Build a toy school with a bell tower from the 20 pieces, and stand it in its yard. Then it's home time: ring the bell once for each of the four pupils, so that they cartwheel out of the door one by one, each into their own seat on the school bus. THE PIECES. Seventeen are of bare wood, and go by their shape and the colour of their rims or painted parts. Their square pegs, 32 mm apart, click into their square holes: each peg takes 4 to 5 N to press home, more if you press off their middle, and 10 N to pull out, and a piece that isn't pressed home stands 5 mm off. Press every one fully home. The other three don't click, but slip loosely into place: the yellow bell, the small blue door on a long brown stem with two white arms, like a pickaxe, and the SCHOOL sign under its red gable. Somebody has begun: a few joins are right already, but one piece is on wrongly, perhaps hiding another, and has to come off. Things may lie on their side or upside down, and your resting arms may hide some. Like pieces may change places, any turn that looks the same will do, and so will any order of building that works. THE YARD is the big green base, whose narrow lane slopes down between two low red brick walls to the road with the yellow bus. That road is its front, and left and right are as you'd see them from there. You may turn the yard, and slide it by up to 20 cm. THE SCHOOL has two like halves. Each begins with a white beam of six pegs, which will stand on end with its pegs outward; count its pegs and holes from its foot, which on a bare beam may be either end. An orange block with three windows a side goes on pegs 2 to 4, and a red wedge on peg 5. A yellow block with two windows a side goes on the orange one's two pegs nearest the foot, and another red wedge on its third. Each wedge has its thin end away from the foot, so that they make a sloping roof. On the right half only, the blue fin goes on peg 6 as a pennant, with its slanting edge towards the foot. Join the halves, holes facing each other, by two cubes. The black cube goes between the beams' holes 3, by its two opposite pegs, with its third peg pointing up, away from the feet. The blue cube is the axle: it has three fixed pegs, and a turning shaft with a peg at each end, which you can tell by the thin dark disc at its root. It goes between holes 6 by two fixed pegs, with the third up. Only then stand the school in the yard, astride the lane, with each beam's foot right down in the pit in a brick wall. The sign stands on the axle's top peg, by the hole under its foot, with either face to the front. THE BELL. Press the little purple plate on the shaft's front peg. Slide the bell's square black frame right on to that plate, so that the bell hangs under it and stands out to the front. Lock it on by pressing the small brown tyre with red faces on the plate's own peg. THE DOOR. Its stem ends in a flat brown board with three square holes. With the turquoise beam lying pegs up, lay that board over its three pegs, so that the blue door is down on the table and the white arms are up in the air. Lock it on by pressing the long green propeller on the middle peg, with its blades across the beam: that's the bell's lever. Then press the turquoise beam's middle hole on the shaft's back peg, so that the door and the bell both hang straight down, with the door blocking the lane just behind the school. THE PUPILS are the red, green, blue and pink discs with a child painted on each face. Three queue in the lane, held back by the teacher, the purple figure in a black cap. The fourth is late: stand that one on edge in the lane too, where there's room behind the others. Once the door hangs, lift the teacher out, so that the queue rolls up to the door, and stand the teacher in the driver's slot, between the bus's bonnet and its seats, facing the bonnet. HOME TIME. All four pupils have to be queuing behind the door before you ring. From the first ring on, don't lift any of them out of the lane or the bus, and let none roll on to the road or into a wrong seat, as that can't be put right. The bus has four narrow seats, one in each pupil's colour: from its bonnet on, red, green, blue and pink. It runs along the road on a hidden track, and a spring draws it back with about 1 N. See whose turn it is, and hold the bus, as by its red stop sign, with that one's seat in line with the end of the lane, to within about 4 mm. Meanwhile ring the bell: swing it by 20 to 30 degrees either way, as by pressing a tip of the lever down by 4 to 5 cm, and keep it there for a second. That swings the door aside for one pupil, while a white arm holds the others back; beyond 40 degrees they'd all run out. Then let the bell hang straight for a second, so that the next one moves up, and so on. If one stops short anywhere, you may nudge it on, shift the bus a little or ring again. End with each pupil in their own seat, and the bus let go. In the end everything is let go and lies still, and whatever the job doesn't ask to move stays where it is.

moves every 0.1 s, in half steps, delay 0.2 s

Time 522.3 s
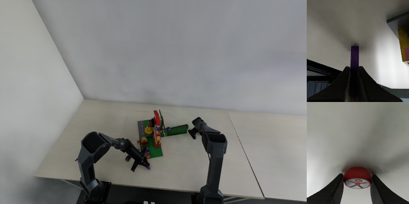C546 R611725384546586520459501591033 L499719315561570464550500587009

R463430483515508517490 L500434534500484500491
R442448468522514525490 L500450560500472502491
R429470461524518530490 L498468578500464502491
R442486472520514525490 L498484562500470502491
R442490474520514525490 L495488569502468502491
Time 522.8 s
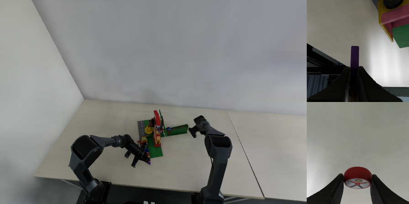C546 R604714379540589524466490593033 L500708323565570471540501592009

R440488468522516529490 L492488579504464502491
R452488473520516525490 L493490569504470502491
R448488470520518527490 L489492575504466502491
R443488464522520529490 L488492581504462502491
R454492469518516523490 L487494569504468502491
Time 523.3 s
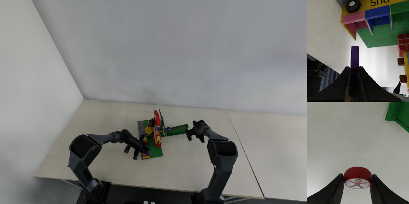C546 R594713372528591530479475595033 L499706335569571484521502598009

R452492471520518525490 L483496575502466500491
R450492467520520527490 L480496582500462500491
R458492475518516525490 L483498569500468500491
R456492477518520527490 L477504574502466500491
R454490477520522529490 L472510580502464498491
